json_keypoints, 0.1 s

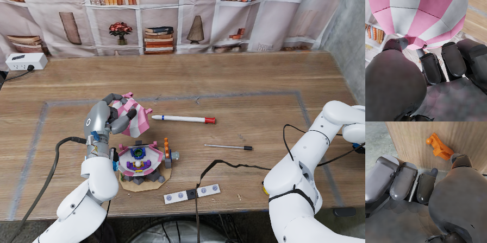R 382 -683 52, 8 -7 -99, 67 75 0, 36, tips -49 -141 234, -48 -186 234, -14 -138 140, 5 -143 133, 21 -150 124. L 547 111 231, 60 -60 -53, 70 71 -1, 18, tips -63 154 218, -63 183 219, -32 150 130, -10 154 129, 2 168 110. Camera 34 -9 875, 57 -4 -82, -7 -100 0
{"right": {"points": [373.4, -674.7, 171.4, 363.9, -704.1, 52.1, 401.0, -662.6, 51.9], "thumb": [-49.2, -141.3, 233.7], "index": [-47.9, -186.4, 234.0], "middle": [-14.1, -137.9, 139.7], "ring": [5.0, -143.2, 132.9], "little": [20.5, -149.8, 123.6]}, "left": {"points": [475.1, 182.7, 295.1, 560.3, 124.2, 231.2, 533.3, 97.0, 231.6], "thumb": [-62.7, 154.1, 218.3], "index": [-63.3, 182.8, 219.3], "middle": [-32.2, 149.6, 130.2], "ring": [-9.6, 153.8, 128.5], "little": [2.5, 167.8, 110.4]}}

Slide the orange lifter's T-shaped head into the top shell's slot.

{"right": {"points": [370.9, -675.8, 171.4, 361.2, -705.9, 52.1, 400.2, -662.9, 52.2], "index": [-47.8, -186.2, 234.0], "ring": [5.0, -143.1, 133.0]}, "left": {"points": [475.1, 182.7, 295.3, 557.7, 121.5, 231.4, 536.0, 99.7, 231.7], "thumb": [-62.9, 153.8, 218.5], "index": [-63.2, 182.5, 219.2], "middle": [-32.2, 149.7, 130.0]}}
